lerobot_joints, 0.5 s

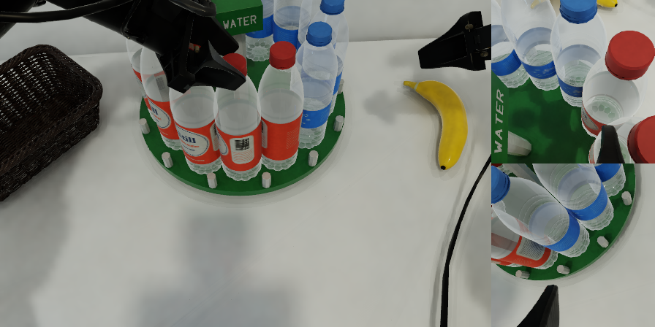R joints -13 84 -69 43 67 -46, 349 -225 251, 43 52 -73, 43 -83 -34, 100. L joints -21 99 -89 -45 67 76, 340 38 257, 10 -70 -71, -99 -13 -2, 46. Camera -8 10 587, 54 3 -84, -1 -100 -4
{"right_j1.pos": -12.6, "right_j2.pos": 83.7, "right_j3.pos": -69.2, "right_j4.pos": 42.5, "right_j5.pos": 67.1, "right_j6.pos": -45.8, "right_grip.pos": 100, "left_j1.pos": -20.9, "left_j2.pos": 99.1, "left_j3.pos": -88.6, "left_j4.pos": -45.1, "left_j5.pos": 66.8, "left_j6.pos": 76.3, "left_grip.pos": 47}

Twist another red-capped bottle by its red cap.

{"right_j1.pos": -12.6, "right_j2.pos": 83.7, "right_j3.pos": -69.2, "right_j4.pos": 42.5, "right_j5.pos": 67.1, "right_j6.pos": -45.8, "right_grip.pos": 100, "left_j1.pos": -20.6, "left_j2.pos": 100.0, "left_j3.pos": -88.9, "left_j4.pos": -46.2, "left_j5.pos": 68.5, "left_j6.pos": 78.8, "left_grip.pos": 20}
